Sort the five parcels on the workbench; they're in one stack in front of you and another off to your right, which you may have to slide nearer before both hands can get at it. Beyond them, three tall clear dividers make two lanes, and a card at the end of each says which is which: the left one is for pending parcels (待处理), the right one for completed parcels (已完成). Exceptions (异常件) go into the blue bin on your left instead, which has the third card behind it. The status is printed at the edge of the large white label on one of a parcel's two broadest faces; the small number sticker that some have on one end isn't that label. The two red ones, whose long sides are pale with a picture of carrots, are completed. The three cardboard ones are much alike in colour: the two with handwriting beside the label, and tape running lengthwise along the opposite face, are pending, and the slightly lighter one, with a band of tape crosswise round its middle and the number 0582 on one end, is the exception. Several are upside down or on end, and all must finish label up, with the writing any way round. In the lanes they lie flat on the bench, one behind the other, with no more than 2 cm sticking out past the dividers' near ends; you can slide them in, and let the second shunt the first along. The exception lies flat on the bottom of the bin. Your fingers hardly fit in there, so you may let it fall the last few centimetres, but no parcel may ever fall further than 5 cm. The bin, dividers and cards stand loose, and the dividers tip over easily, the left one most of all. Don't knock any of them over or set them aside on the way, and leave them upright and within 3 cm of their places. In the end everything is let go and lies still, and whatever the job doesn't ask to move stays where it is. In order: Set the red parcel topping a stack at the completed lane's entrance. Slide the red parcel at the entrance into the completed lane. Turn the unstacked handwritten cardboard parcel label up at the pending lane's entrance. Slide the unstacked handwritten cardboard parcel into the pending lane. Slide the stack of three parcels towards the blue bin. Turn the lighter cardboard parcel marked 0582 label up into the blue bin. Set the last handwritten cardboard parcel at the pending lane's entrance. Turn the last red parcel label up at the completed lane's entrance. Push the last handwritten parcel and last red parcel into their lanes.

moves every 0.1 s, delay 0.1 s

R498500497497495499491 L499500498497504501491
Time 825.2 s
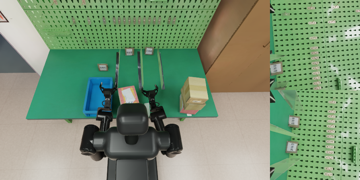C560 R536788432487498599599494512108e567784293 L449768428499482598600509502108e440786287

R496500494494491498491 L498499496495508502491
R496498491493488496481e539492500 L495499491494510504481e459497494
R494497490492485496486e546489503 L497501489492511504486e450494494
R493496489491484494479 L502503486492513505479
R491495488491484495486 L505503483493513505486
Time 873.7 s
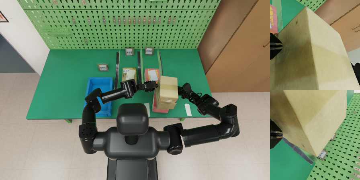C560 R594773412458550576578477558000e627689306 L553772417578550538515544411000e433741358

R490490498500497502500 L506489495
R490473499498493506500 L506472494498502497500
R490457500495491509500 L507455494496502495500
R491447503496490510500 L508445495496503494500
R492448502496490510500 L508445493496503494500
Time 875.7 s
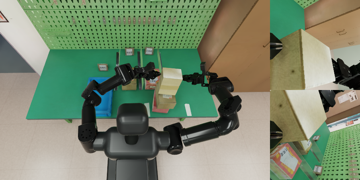C560 R592735412419543539553527580000e622679311 L552733418587543526518521404000e433727363

R493495499 L507495491
R493495499 L507495491
R493495499 L507496491
R493495499 L507496491
R493495499 L507495491
R493495499 L507495491
R484495500503497500500 L497496492501501499500
R474496501504497499500 L486496494503500500500
R464496502505496498500 L476497496504500502500
R459495503506496498500 L471497497504499502500
R457495503506496498500 L469497497505499502500
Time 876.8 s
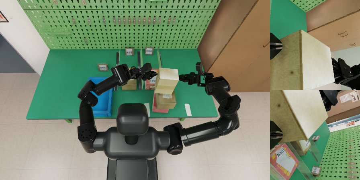C560 R583736413420544540553522582000e622679311 L544733418585544529520525405000e426727362

R457496502506496498500 L469498497505499502500
R456497501505496498500e499500503 L469500497504500502500
R457498501505496498500e499501504 L470500498504500502500
R457497501505496499500 L470499498504499501500
R457498501504497499500 L470499497504500501500
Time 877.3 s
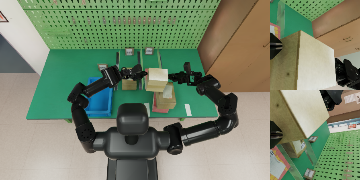C560 R564736415421544542552510585000e620677314 L524734419580546537523534409000e410726356

R456499501504497499500 L470500498504500501500
R456499501505496499500 L470500498504500501500
R457500500504496498500 L470501498503500501500
R457501500504496498500 L470501498503499502500
R456501500504496499500e492499517 L470502498504499502500
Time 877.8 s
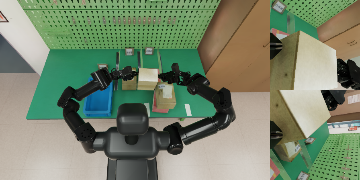C560 R545737417422545544550502586000e616675320 L505736421577548543524541412000e397725348

R457502500504496499500e491500517 L471502498504500501500e479505482
R457502500504496498500 L471503498504500501500e480505481
R457501500504497498500 L471503498503500501500
R457502500504497499500 L471503498503500501500
R456502499504496499500 L471503499504500501500
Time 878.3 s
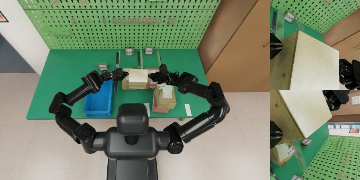C560 R527740419424545546549494587000e609673329 L487738422573548549526547416000e386725337

R456503499504496498500 L471503498504500502500
R457502499504496498500 L471504498503499502500
R457502500504496499500e482501521 L472504499504499501500
R457502500504497499500e481503521 L472505499504500501500
R457502500505497499500 L472505499503500501500
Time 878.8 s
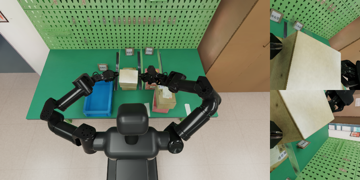C560 R511743420425546548547486587000e600672339 L470741424569547555527554420000e379723327

R457502500505496499500 L472506499503500502500
R456502500504496499500 L472506499503500502500
R456501501504496499500 L471507500503499501500
R456501501505496499500 L472508500503499501500
R457502501505497499500 L472509500503500501500
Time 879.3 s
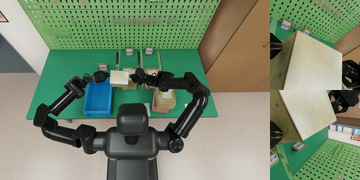C560 R492747422426546549544477587000e586673349 L451744425564547561527560425000e373721316

R457503500504497499500 L472509500503500502500
R456503500504497499500 L472510500503499502500
R457504500504497499500 L473510500503499501500
R457505500504496499500e477514515 L474510500503500501500
R458505500504497499500e479518515 L474511501503500501500
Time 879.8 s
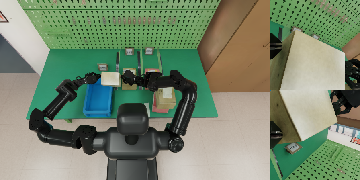C560 R474752424428546551541469586000e572676356 L433749426560546566527566430000e370719309

R458505500504497500500 L474512501504500501500
R457507499504496500500 L474514501504499502500
R458509500504497499500 L475515501503499502500
R460511500505497499500e478524512 L476516501503500501500
R460511499505497499500e482529511 L477517502503500501500
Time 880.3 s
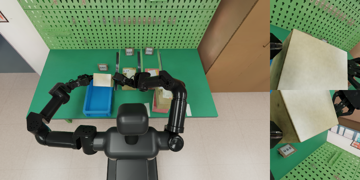C560 R459758426428545553538461584000e560683361 L418755428555544571526572435000e369718306

R461514499503497500500 L478520501504499501500
R462516499504497500500 L480522502504499501500
R468521499505497499500 L485527501503499502500
R471524499505497498500e487541506 L489529501504499502500
R477528499504498498500e495549505 L495532500504500501500
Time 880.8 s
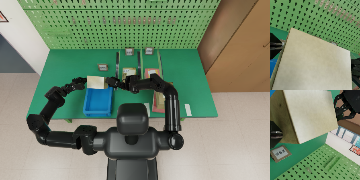C560 R443771427429545555531450581000e550699365 L402768430549541577525578443000e370722306

R479527498503499501500 L498534500504500501500e505520505
R486530498503498500500 L505536499504499501500e505521504
R490531496504498499500 L509536498504499501500
R495531493502498500500 L514536496503500500500
R497531492501498501500 L517535495
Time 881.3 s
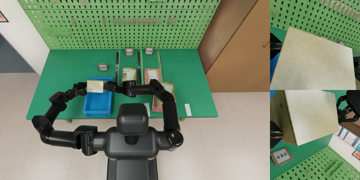C560 R441786428430543557529444578000e548718365 L399784430543538582523583450000e372728308

R495524482e504526495 L515529484
R492518471 L512522473
R490511464496499503500 L507516466497502500500
R491513460494498502500 L507518461494503500500
R491513461493498502500e508515496 L507519462492502499500
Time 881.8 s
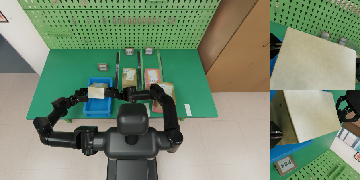C560 R441798417430544556529445579000e551728364 L399795419542539582523583449000e371728305

R492513466493499502500e508518495 L507518466492502499500
R493507477494499502500 L508512477495502499500
R493505482495499502500 L508510483496502499500
R493505484496499502500 L508509485496502499500
R492506484496499502500e503515495 L508510485496502499500
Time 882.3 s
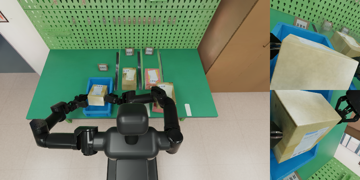C560 R440804407430549552529452583000e553733363 L399801409542547578522578441000e369724300

R493504486497499502500e504516494 L508508487496501498500
R493502488497499503500 L508506489497501498500
R493499491498499502500 L509504492
R496497494 L506502496
R499496496 L503500498
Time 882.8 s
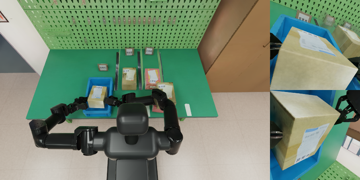C560 R440808403430551550529456585000e554738361 L399805405542550576522575438000e369723299

R501496498e508508496 L500500499
R503498499e509509496 L497500500500500500500
R503500499 L497500500
R502501499 L498500500
hold
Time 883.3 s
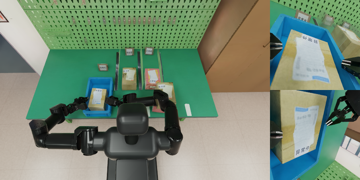C560 R441807402429550550529457585000e557740360 L398805404543550575522575438000e369723299

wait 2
R508494499499501500500 L502493500499499499500
R516489499 L504487500498499498500
R525483502499501501500 L510484501497499497500
R530482502498502501500 L514483501497499496500
R533483502497502500500 L519484500498499495500
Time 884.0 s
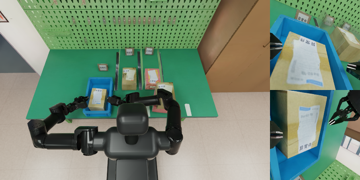C560 R448803402429551549530459586000e565737361 L401801404543551574526572435000e368720298

R532483501 L519487501498499496500
R532483501498501501500 L522490500497499496500
R533485501 L523490500497499496500
R533485501498502501500 L525491500497499496500
R532485500 L525491500498499496500
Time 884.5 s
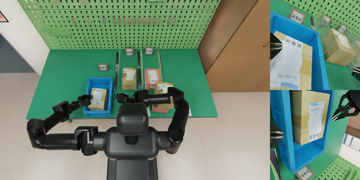C560 R465795402430552548533463587000e581730359 L411796404545552573532566432000e368717297

R532485500498501500500 L527491500498499496500
R533486500497501500500 L528492500497499496500
R534486501 L531492500498499496500
R534487501498502501500 L532493499498499496500
R533487500 L532494499497499496500
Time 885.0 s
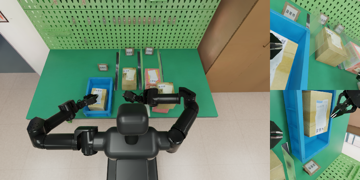C560 R483788402431554547535468588000e598723352 L425793404546553571539560430000e368718299

R533487500498501501500 L532493500498499496500
R533486500498501500500 L533493500498499495500
R534486501498502500500 L534494499497499495500
R533487500498502501500 L534494500497499496500
R534488501498502501500 L535493500498500496500
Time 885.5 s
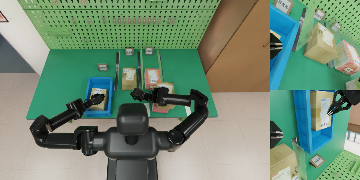C560 R500782402431556546537472589000e611717342 L441791404548553570545553428000e369723302

R534487500498501500500 L535494500498499496500
R534487501498501500500 L535495499498499496500
R534487501498502501500 L536494499498500495500
R534488501 L535494499497499495500
R534488501499502501500e514489475 L535495499497499496500
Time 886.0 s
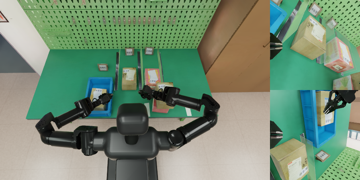C560 R517776402431557545539476589000e620713330 L458790404550553568550546427000e373732309

R534488501498502500500e512490476 L536494499498499496500e514526513
R534488500498501500500 L536495500498499496500e516527513
R534487501498502501500 L536496498497499495500
R534488502 L535497498497499496500
R535488503499502500500 L535495500498499496500
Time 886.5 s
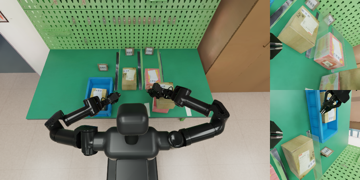C560 R532771402432559544540480589000e626711318 L474789404551553567554540426000e380743316

R536490502498502500500 L535495499498499495500
R536490503498502501500 L534496499497499496500
R537491503499503501500 L534497500497499496500
R537491503499503500500 L534496501498499496500
R536492502498502500500 L533498500497499496500
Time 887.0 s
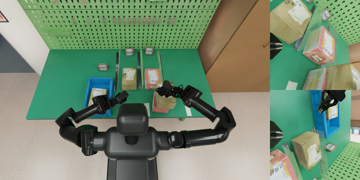C560 R552767402432560543543485589000e630711306 L493787404554553566559532426000e392754325

R536493502 L533497499497499496500
R537495502499502501500 L533497500497498496500
R538496502498503501500 L533497500497498496500e531519508
R538497502498503500500 L532498500497499496500
R537498502 L531499499497499496500
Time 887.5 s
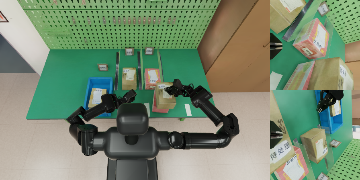C560 R568765403433561541544489589000e631711299 L508786404556552565563525426000e405761331

R537500502499502501500 L531499499496499496500
R537502501497502501500 L532499498496499496500
R536507500497502500500 L531499500497498496500
R536509501498502500500 L532499499496498496500
R534515500497502501500 L533500497495499495500
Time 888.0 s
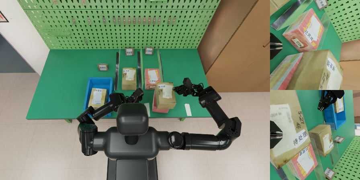C560 R587766403433562540546492588000e631712297 L525785404557552564567516427000e420767334

R532519500497503501500 L533499498496499495500
R518514500 L519500500498499497500
R511516500497501500500 L517500499497499497500
R508518501 L519501500497498497500
R509521500497501500500 L521499498497499496500
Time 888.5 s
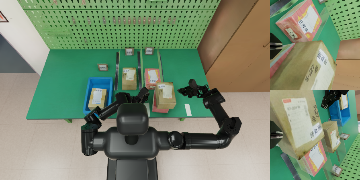C560 R596773404433563540548496587000e631712299 L536785404559551562569508428000e430769335

R506513499 L512501499498499498500
R501510500 L508501500498499498500
R500511501499501501500 L509500499e502496506
R500513500 L508500499498500498500e501494507
R500510500 L506500501
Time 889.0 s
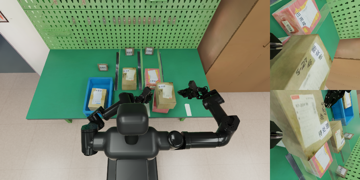C560 R598780404434564539550499587000e631713302 L542785403561550561570502429000e435770336

R500508501 L505500501
R500508501 L507499499499499499500
R500508501499501500500 L507499499
R500508500 L507500499499500498500e499494507
R500505501 L504500500e496494507
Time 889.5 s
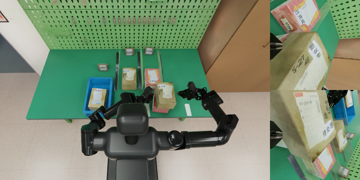C560 R598784404434564539550500587000e630713303 L545785403561550561571501429000e437769337

R501503500 L500501502
R501500501
hold
R491500502 L510500499500499500500
R481500503500499500500 L520500498
R483499502 L516499497
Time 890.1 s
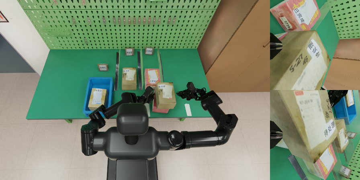C560 R596785404434565539551500586000e630713304 L548785403561550562571500430000e437768339

R488498502 L510498498
R489498501500498500500 L509497498500500499500e503492509
R490494501 L509493497e500490511
R490490501 L507490496
R489481501501498502500 L507481495
